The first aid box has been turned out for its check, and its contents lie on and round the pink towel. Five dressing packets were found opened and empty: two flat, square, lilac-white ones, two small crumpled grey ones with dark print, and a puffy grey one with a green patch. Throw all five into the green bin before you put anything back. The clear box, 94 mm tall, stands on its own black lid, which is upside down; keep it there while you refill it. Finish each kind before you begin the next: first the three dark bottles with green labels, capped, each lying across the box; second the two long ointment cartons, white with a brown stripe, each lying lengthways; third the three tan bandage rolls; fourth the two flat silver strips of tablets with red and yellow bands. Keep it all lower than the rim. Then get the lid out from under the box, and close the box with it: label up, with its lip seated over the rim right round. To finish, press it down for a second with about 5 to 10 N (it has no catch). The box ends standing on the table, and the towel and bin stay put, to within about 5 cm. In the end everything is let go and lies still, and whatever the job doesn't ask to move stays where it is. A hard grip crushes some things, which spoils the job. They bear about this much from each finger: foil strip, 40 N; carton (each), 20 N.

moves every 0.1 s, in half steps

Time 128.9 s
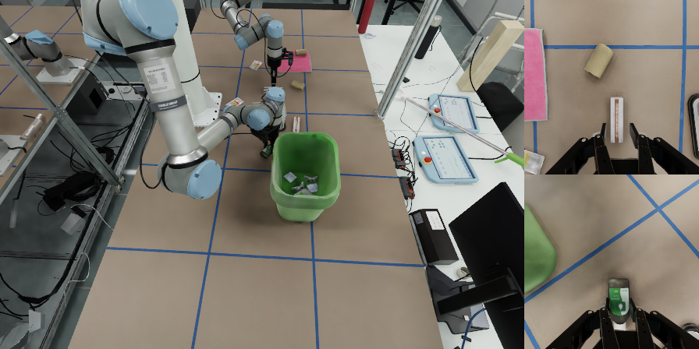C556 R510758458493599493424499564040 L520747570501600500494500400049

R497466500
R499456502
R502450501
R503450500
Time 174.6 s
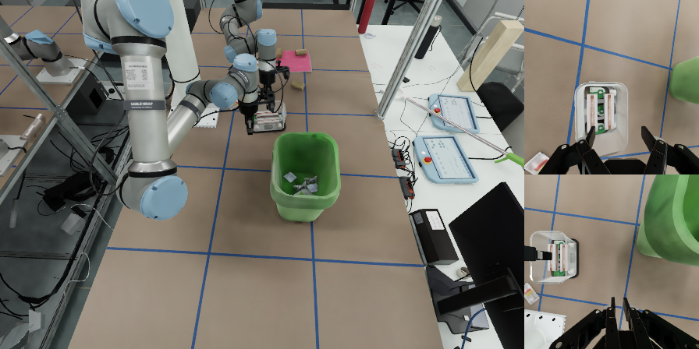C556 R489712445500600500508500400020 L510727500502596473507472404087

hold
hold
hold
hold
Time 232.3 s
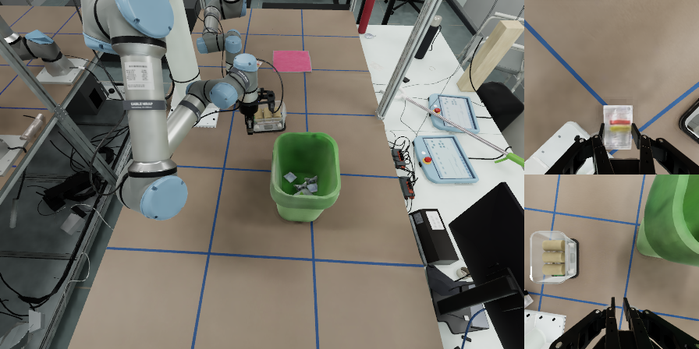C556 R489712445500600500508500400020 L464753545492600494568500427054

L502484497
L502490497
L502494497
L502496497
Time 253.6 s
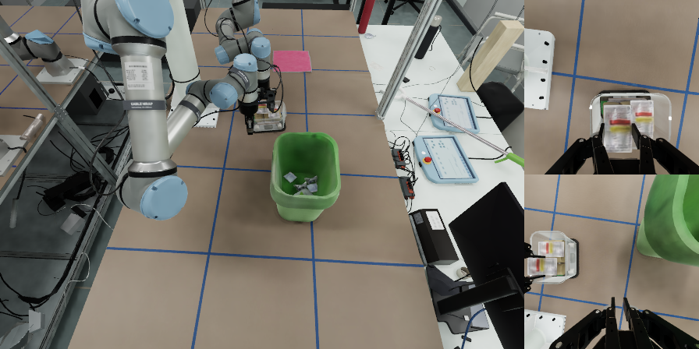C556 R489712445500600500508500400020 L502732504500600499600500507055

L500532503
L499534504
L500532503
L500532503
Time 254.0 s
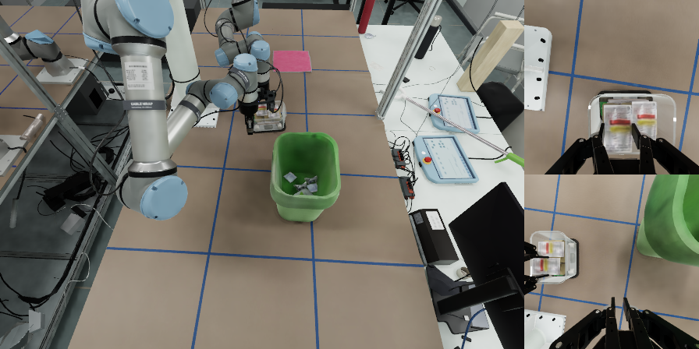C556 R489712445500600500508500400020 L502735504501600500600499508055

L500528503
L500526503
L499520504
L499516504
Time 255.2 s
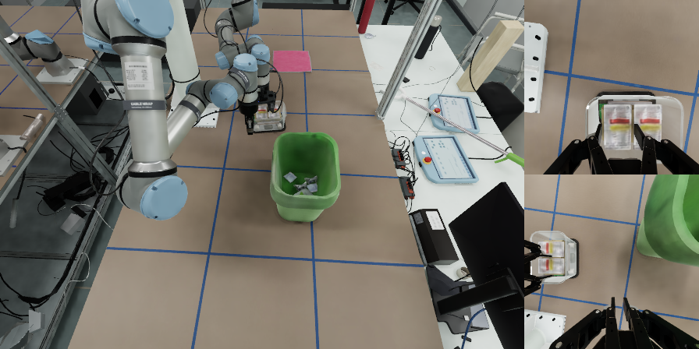C556 R489712445500600500508500400020 L502739505501600500600499508065

L500470500
L501464498500500500460
L501462498500500500460
L501468496500500500460
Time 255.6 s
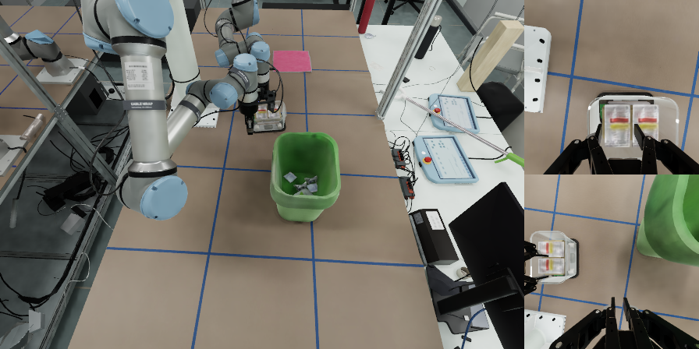C556 R489712445500600500508500400020 L502736505501600501600499508060

L501474496
L502482494499500502461
L502486494499500502475
L502488494497500500489
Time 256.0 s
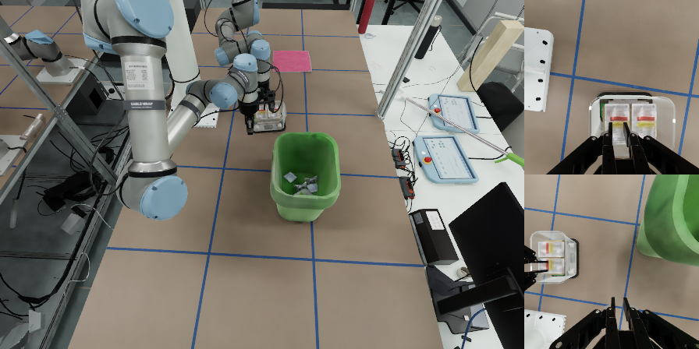C556 R489712445500600500508500400020 L502734505500600501600500508022

L501490496498500499492
L501492496
L501494496
L500496497
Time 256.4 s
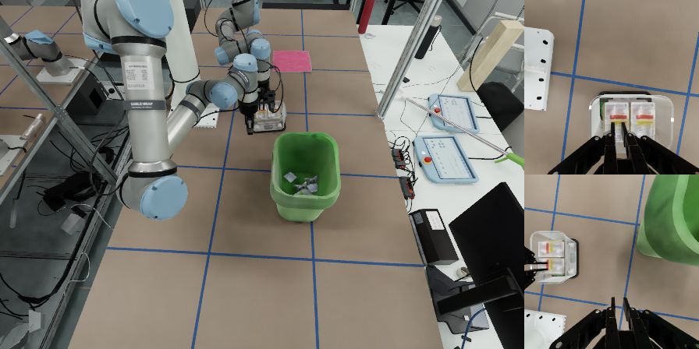C556 R489712445500600500508500400020 L502733505501600500600499508016

hold
hold
hold
hold
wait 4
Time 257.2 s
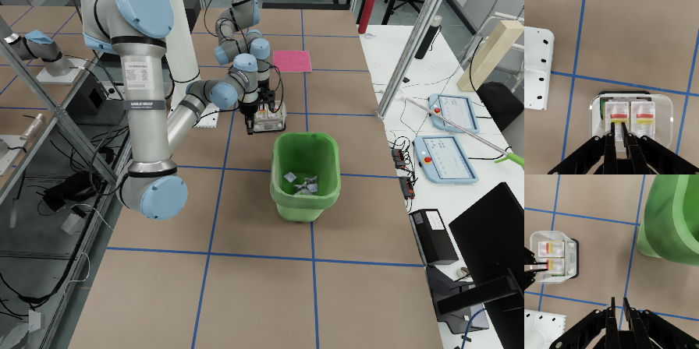C556 R489712445500600500508500400020 L502733504501600500600499508016

hold
L538504503502502504500
L620502506502502511500
L703494515500502517500
L727484518497500518500
L684482516497500515500
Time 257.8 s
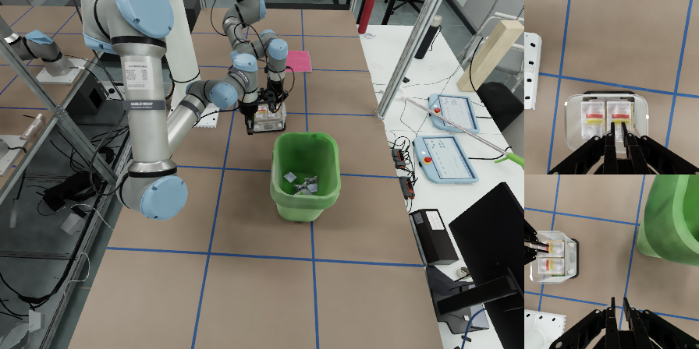C556 R489712445500600500508500400020 L520733506495600501600505508016

L627484514497500510500
L571488508
L536492504
L519494501
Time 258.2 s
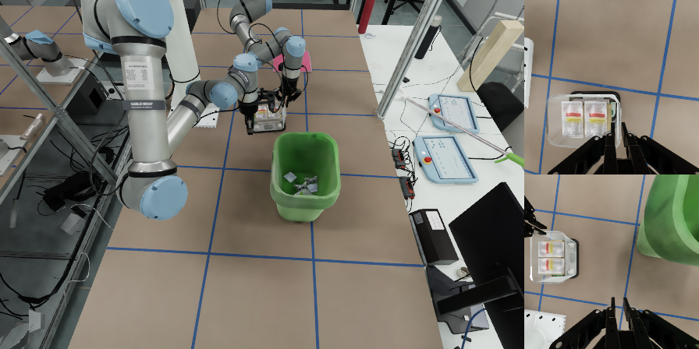C556 R489712445500600500508500400020 L531732507491600500599509508016

L510496500
L506496499
hold
hold
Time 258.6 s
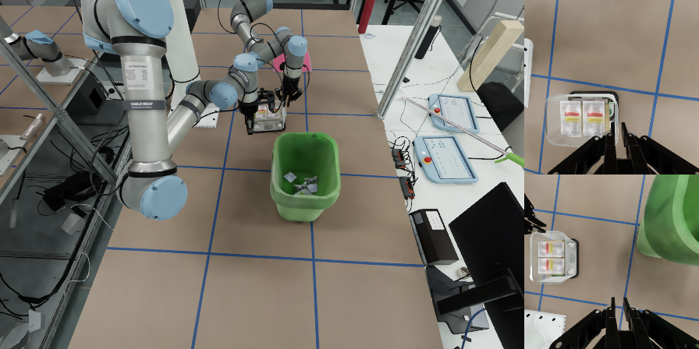C556 R489712445500600500508500400020 L533732507491600500599509507016

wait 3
L498512499
L498524499500502500500
L497536500
L496546502
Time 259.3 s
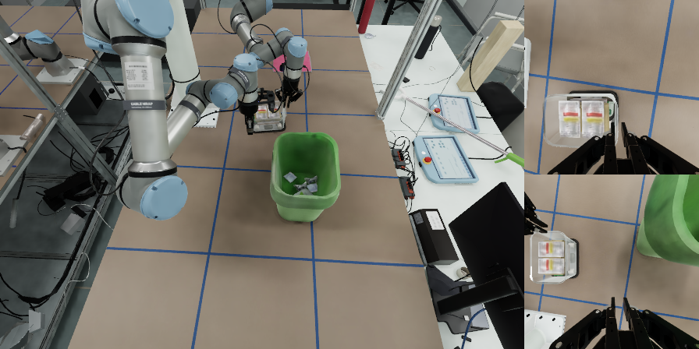C556 R489712445500600500508500400020 L533733507492600499599508507016

L496550502
L495554504
L496550505
L496544505
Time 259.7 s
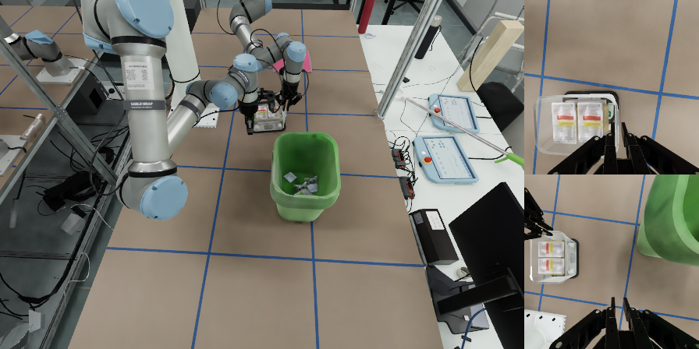C556 R489712445500600500508500400020 L532738506492600499599508506016

L496534505
L496526505
L496520505500500500484
L496514505500498500484
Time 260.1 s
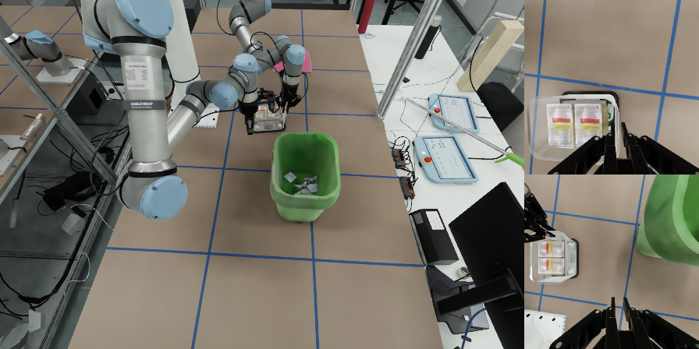C556 R489712445500600500508500400020 L532741506492600499599508506016

L498512506500498500484
L498510506
L499496504502498501492
L498482506
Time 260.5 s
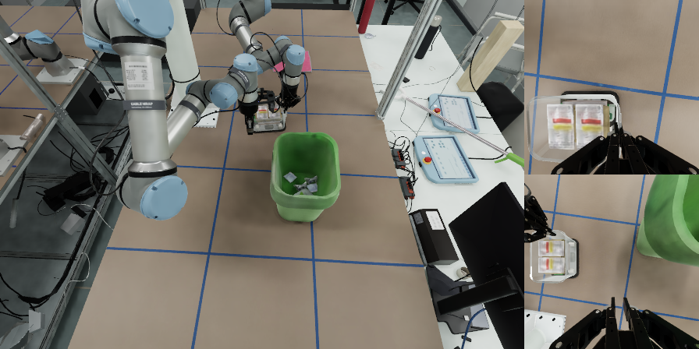C556 R489712445500600500508500400020 L532741506492600499599508507003

L498470506
L499460504
L500462503
L502460501
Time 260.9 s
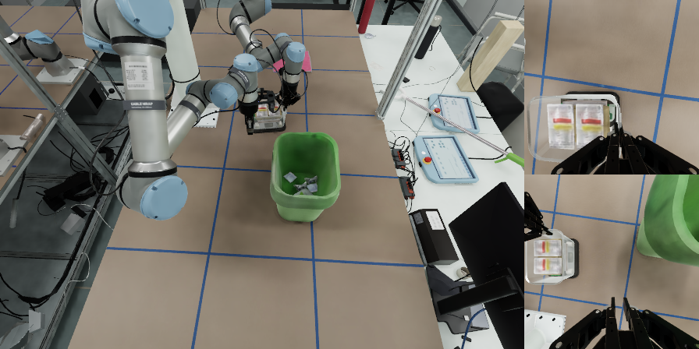C556 R489712445500600500508500400020 L532738507491600500599509508003

L502458501
L502454501
L503450500
L501456498
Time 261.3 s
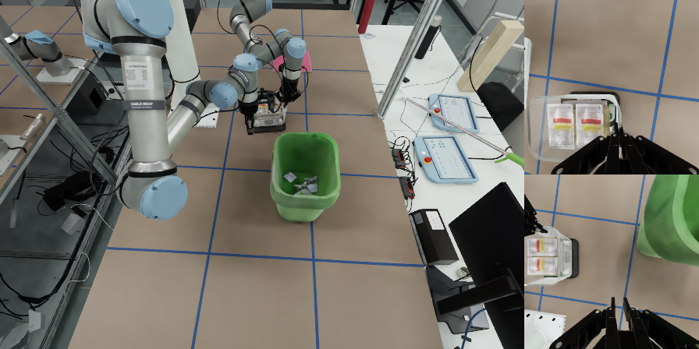C556 R489712445500600500508500400020 L532733507491600500599509508003

L502468497
L501478496
L502486497
L502490497
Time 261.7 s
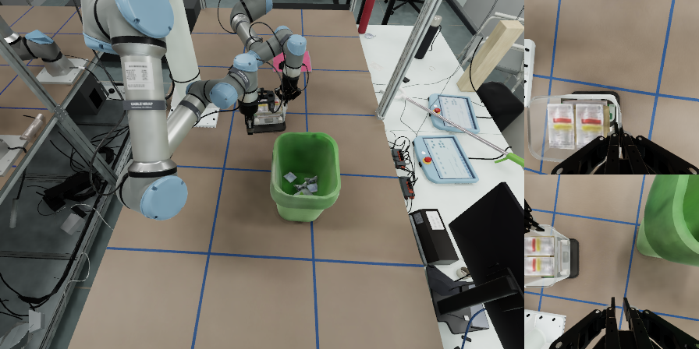C556 R489712445500600500508500400020 L532731507491600500599509508003

L501492498
L501494498
L501496498
hold
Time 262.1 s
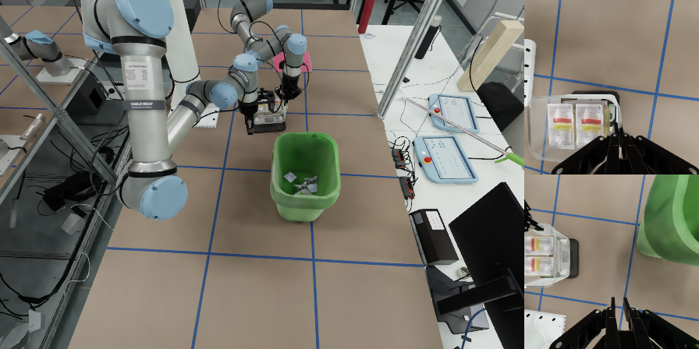C556 R489712445500600500508500400020 L532730507491600500599509508003

hold
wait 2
L499504504500502500497
L497508515500508500497
L492514531500518497497
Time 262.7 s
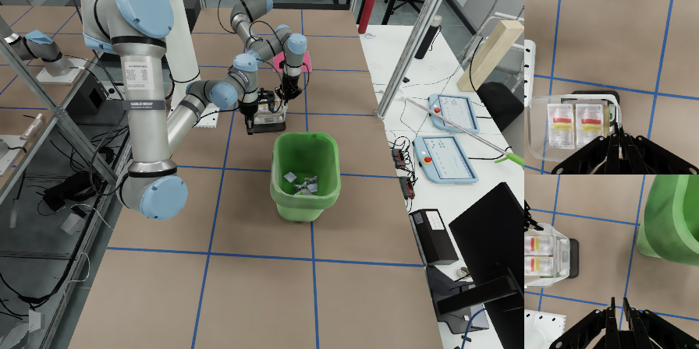C556 R489712445500600500508500400020 L532729507491600499599509506003

L487522555500528497497
L481532580500540497497
L471538603500552497497
L466540624501562498497
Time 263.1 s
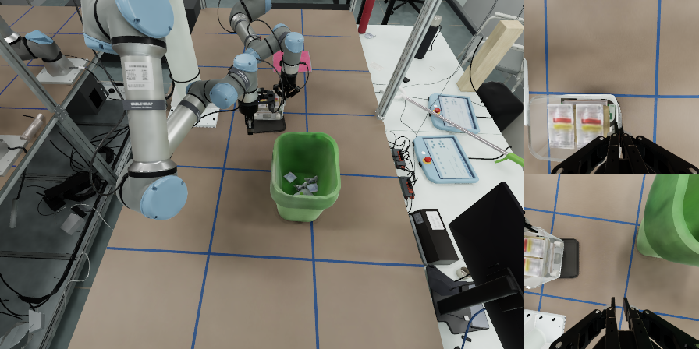C556 R489712445500600500508500400020 L530732515493600500599507491003

L459540644501572498497
L453538659501580498497
L446532671501586498497
L442526680501590498497
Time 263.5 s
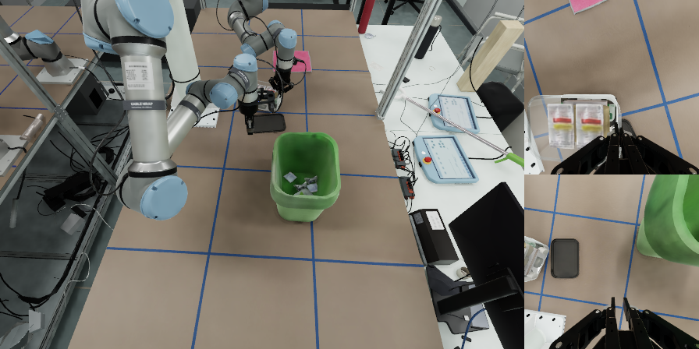C556 R489712445500600500508500400020 L525736533494600502592506460003

L437516687501594498497
L433508689501596498497
L431498688503596500497
L429490684503594500497
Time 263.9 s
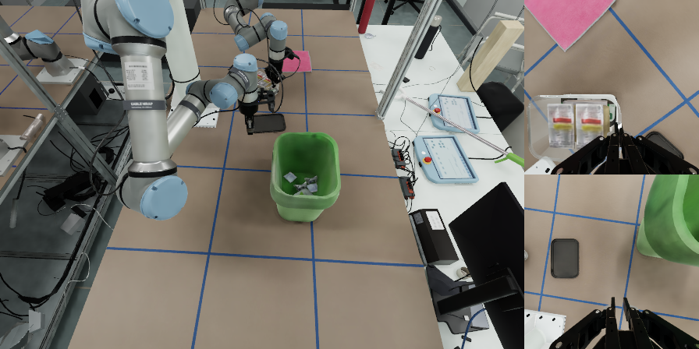C556 R489712445500600500508500400020 L518737555496600504569506428003

L429482677504590501497
L432474666504584501497
L436470651504578501497
L442468633504570501497
